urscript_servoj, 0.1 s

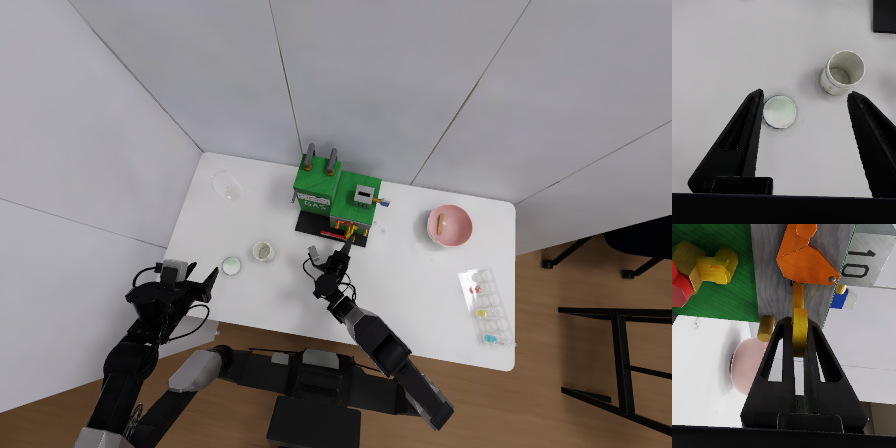R joints 53 139 -70 -68 -69 -90, 429 -33 125, 96 -29 -4, 5 1 100, 7. L joints 2 67 -57 29 -2 1, 264 332 242, 76 -2 -64, -2 -100 0, 58. Camera 235 -16 952, 27 4 -96, 16 -99 0
servoj([0.9204, 2.4193, -1.2145, -1.1865, -1.2015, -1.5715]) # right
rq_move(237) # right
servoj([0.0339, 1.1612, -0.9987, 0.5097, -0.0364, 0.0180]) # left
rq_move(104) # left

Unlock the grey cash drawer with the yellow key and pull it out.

servoj([0.9300, 2.4348, -1.2513, -1.1621, -1.1911, -1.5713]) # right
rq_move(255) # right
rq_move(103) # left
